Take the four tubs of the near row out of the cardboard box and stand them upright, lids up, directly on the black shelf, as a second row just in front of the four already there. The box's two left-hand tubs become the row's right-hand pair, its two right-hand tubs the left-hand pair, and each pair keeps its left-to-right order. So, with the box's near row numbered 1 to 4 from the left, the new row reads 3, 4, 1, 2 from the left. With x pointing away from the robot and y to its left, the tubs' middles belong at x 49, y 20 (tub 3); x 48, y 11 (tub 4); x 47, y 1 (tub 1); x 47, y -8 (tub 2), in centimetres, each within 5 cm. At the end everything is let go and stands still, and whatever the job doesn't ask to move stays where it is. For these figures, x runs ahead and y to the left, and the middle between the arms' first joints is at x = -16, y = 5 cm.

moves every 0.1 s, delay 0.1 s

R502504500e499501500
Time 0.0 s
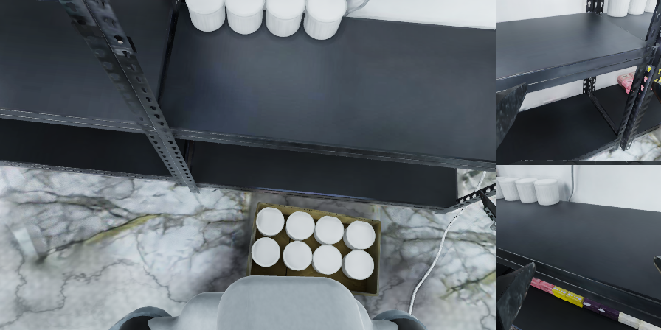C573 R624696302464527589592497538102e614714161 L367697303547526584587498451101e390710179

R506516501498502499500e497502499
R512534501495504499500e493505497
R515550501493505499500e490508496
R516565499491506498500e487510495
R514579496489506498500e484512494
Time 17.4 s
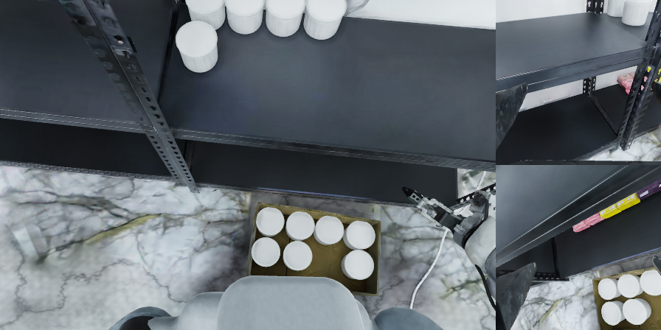C573 R588715297463566566578561483101e587608185 L367697303547526584587498451101e390710179

hold
R501502500e503501501
R505508501499500498500e509501503
R510517502498499496500e518503508
R515526503497499495500e527504513
R520534504496500493500e534507517
R522540505495500492500e539510520
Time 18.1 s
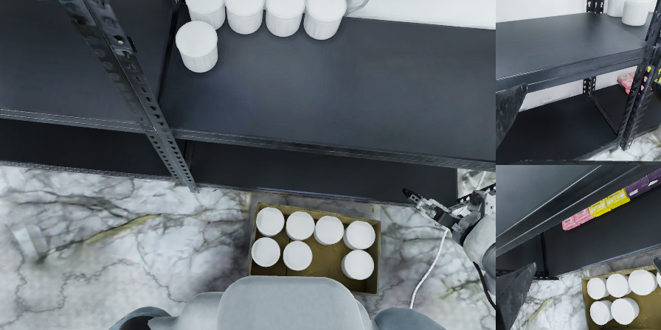C573 R592723298466570563581555482101e596610188 L367697303547526584587498451101e390710179

R524546506495500491500e544515524
R526551507495501491500e548520527
R525556508496502491500e550526530
R524559508496502490500e551533532
R522562506495503490500e550540533
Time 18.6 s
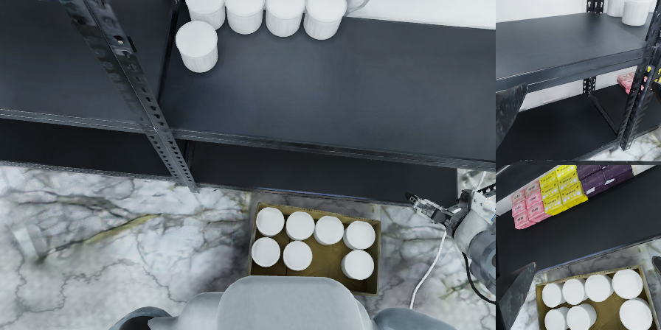C573 R605749301481580557589539476101e619620200 L367697303547526584587498451101e390710179

R520563505496505491500e547547533
R515565502497506492500e544554532
R511566498497507492500e539560531
R505565494496508493500e533565528
R500564489496509494500e527569525
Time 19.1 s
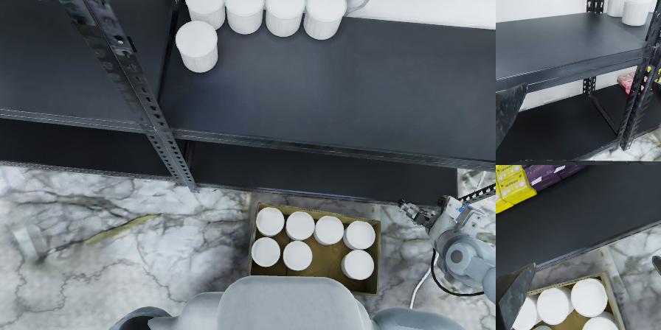C573 R614782302500585553591522465101e642647215 L367697303547526584587498451101e390710179

R495562484496510495500e520571521
R490559478495512496500e513571516
R486555473495512497500e506570512
R482550469494512498500e500567508
R479545465494512498500e495564505
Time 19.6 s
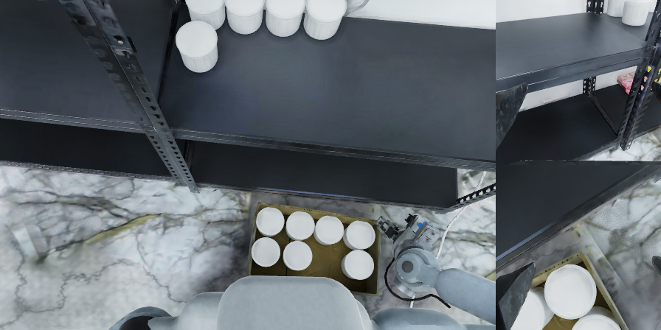C573 R609811293517588544583511446101e651683223 L367697303547526584587498451101e390710179

R477539464494512499500e491560500
R476534462493512500500e489553498
R477528466494510499500e487546497
R478523468495509500500e487539497
R481518472495507500500e489530496
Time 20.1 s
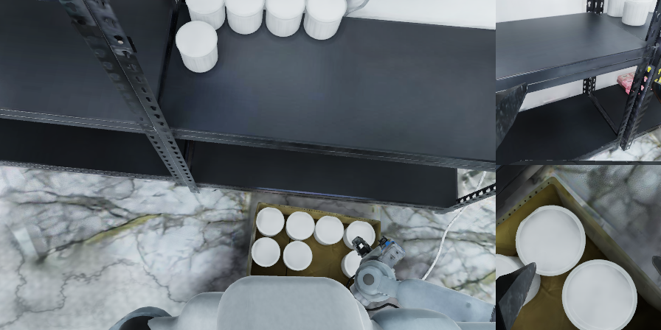C573 R596828276526592530570503429101e646710224 L367697303547526584587498451101e390710179

R487512479496505500500e491521497
R492507488498503500500e495512498
R499503495e498505499
hold
R502501500
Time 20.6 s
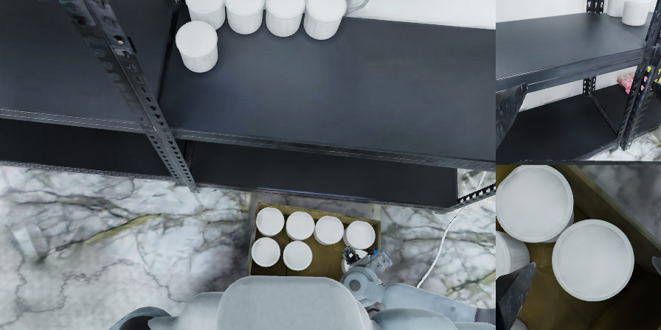C573 R590832269527593524566500425101e643719223 L367697303547526584587498451101e390710179

R502501501
R502501501
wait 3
R501511501500505500500
R502523501500509500500
R503532500500509500500
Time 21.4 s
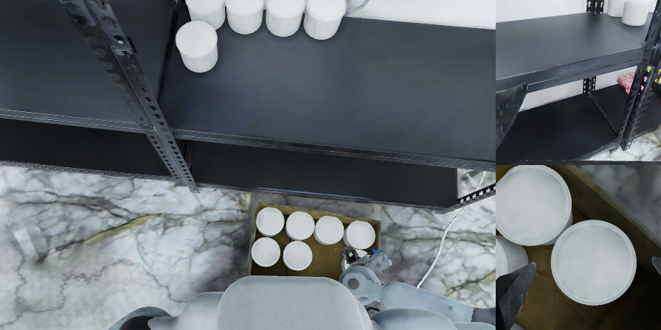C573 R590835269529593523562500422101e642721222 L367697303547526584587498451101e390710179

R503536500500508500500
R503526500500506499500e486522484
R503511500500502499460e492512485
R502503498500501500460
R501500499500500500460
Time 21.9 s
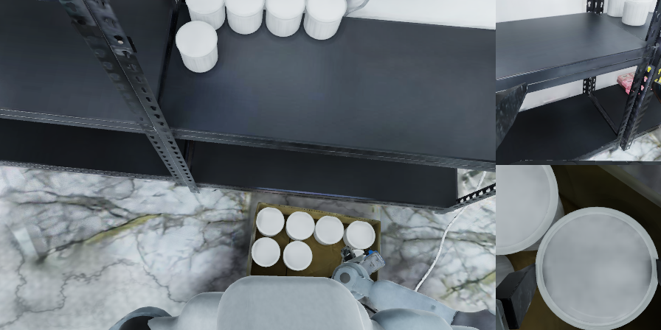C573 R591847269531593520554500416090e636730219 L367697303547526584587498451101e390710179

R501500500500500500460
R501500500500500500460
R501500500500500500460
R499493499
R497486499
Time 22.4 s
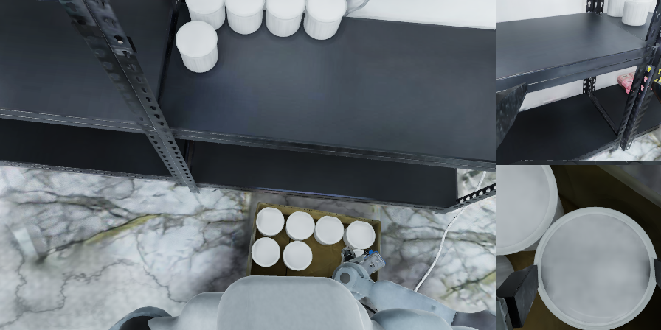C573 R591846269531593520554500416089e636730218 L367697303547526584587498451101e390710179

R493478500500493500490
R491474500500487501490e509484493
R492468499500484501490e513476493
R493464498500482501490
R494461500500481501490
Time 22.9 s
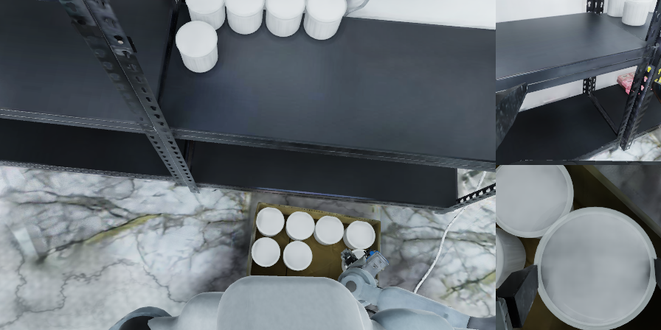C573 R589835269527593525569500428089e641721217 L367697303547526584587498451101e390710179

R495462500500481501490
R497462501500481500490
R498462503500481500490
R502462509500481501490
R507461514500481501490
